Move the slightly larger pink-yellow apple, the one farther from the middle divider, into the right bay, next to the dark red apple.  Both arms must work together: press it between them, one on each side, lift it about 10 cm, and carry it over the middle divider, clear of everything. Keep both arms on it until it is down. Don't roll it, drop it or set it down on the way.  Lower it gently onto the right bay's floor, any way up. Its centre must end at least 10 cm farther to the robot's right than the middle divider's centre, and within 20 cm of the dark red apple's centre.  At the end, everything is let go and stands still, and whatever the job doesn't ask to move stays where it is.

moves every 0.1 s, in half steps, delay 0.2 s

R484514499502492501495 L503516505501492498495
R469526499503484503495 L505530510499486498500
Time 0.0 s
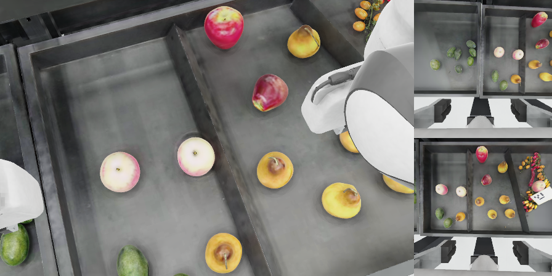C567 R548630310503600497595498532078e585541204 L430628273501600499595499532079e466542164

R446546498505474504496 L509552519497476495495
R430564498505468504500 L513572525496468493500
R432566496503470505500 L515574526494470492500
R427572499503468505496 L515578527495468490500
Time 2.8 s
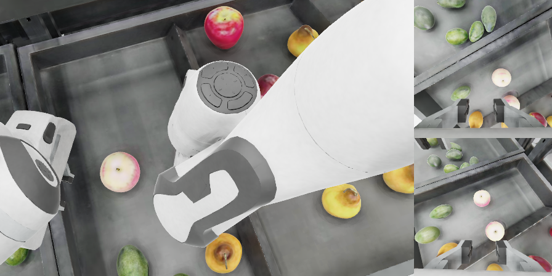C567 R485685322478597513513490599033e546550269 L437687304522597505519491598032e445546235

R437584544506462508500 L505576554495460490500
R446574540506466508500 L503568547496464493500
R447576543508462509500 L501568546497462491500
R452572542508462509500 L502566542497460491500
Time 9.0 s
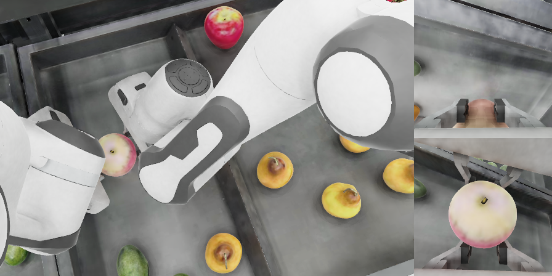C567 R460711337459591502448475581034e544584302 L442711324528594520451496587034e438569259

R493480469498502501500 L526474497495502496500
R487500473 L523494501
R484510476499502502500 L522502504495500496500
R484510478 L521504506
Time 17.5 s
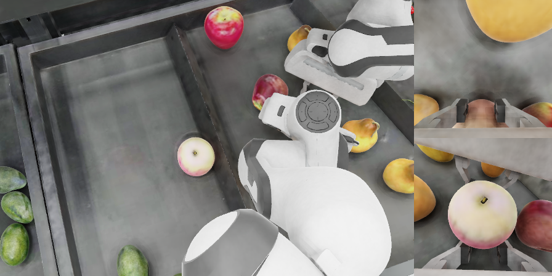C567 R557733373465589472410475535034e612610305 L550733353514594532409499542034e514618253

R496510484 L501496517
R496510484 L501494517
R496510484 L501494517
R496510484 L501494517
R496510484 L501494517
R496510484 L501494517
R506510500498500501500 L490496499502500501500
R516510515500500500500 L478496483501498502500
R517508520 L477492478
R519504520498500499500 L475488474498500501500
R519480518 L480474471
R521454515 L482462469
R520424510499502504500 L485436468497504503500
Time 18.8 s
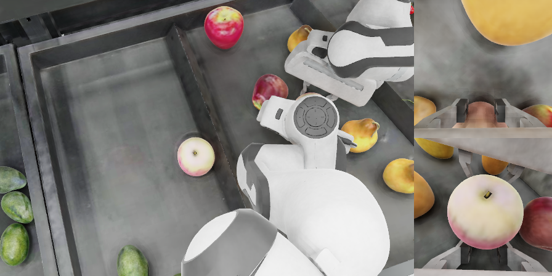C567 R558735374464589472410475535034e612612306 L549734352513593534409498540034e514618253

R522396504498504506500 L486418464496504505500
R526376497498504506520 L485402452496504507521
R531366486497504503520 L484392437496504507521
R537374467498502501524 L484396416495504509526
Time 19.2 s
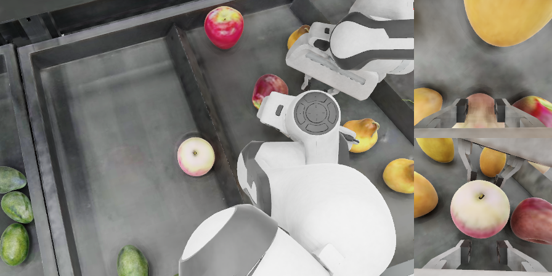C567 R558730376463589473410474535040e613609305 L549727352514593534408499540039e514611252

R540386450496502501514 L483402399495502509514
R536412444496502501516 L480426400495502509518
R533436447496504501508 L479448410496502507509
R526452456496504501505 L477468424494500506507
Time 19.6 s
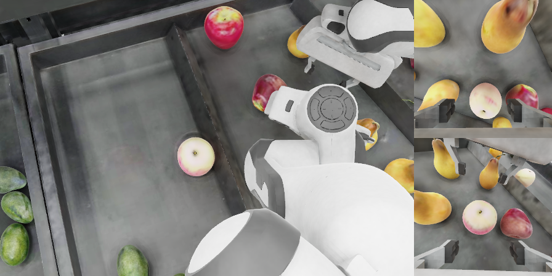C567 R560717375463589473410473535070e616599301 L551715348514593535409499541070e515599248

R518464468 L473480444494500505500
R511474485 L476490461494500505500
R507482496500504500500 L478496475
R505486504 L485500481498500501500
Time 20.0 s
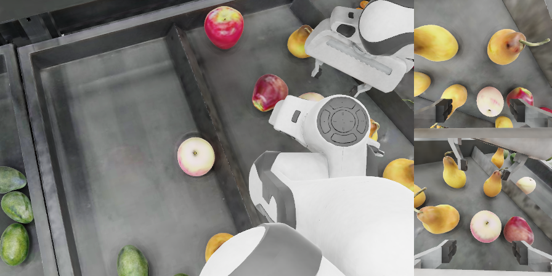C567 R563711369463589472410474535077e619593297 L552710339513593534409498542076e517591243

R504490507 L486504483
R503496511502502499500 L489508486
R503496511 L489508486496500501500
R505496512 L489506486
R507494511 L489506486
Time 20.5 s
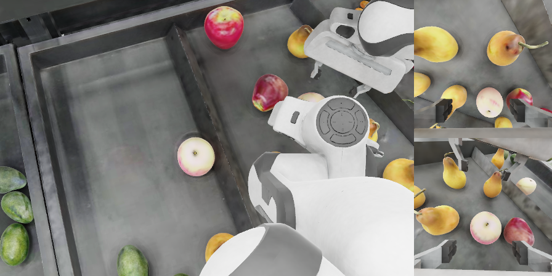C567 R563711369463589471410474535077e619592297 L551710339513593533409498541076e517591243

R511494512 L491504487
R512494510 L491504487
R508494507 L491504487
R503494503 L491504487
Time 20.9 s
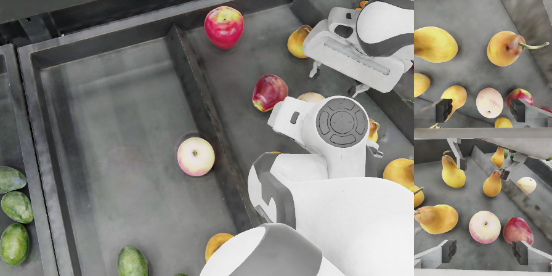C567 R563712369464589472410474535077e619593298 L551710339513593533409498541076e517591243

R500494500 L491504489
R501494498 L492502491
R501494498 L494498492
R501496498 L497496495
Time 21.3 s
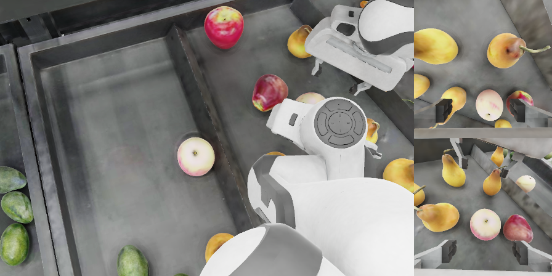C567 R564712370463589473410474536077e619593298 L551711338513594532409498541076e517591243

R501496498 L499494496
R499498496 L501494498
R499500496 L501494498
R500500494 L501494498
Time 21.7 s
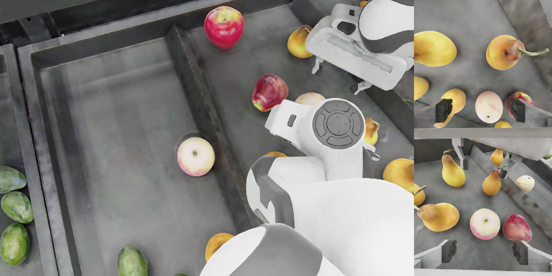C567 R564711371463589473410474536077e618592297 L550712337512594532409498541076e517591243

R500500494 L501494498
R502500494 L501496498
hold
hold
hold
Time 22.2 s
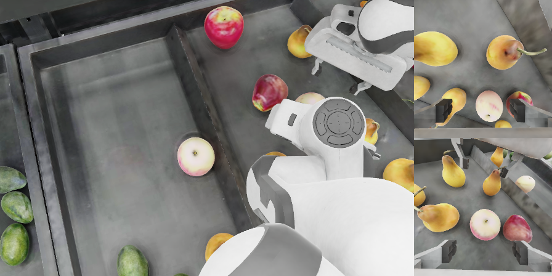C567 R564711370464589473410474536077e618592298 L550711337513594532409498541076e516590243

hold
hold
hold
hold
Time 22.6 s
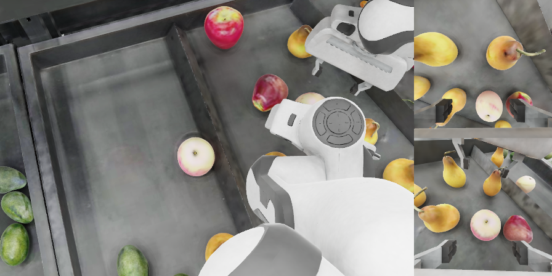C567 R564711370464589473410475535077e618592297 L550711337513594531409498541076e516590243

hold
hold
hold
hold
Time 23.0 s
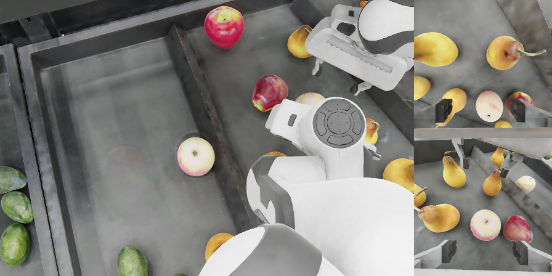C567 R564711370464589473410475535077e618592297 L550711337513594531409498541076e516590243

hold
hold
hold
hold
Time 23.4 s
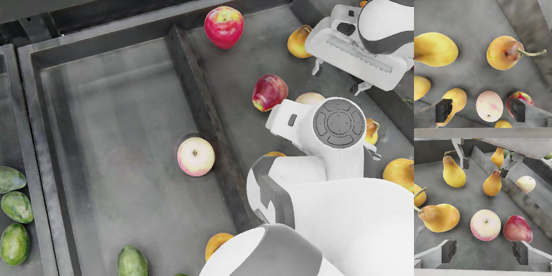C567 R564711370464589473410474535077e618592297 L550711337513594531409498542076e516590243

done
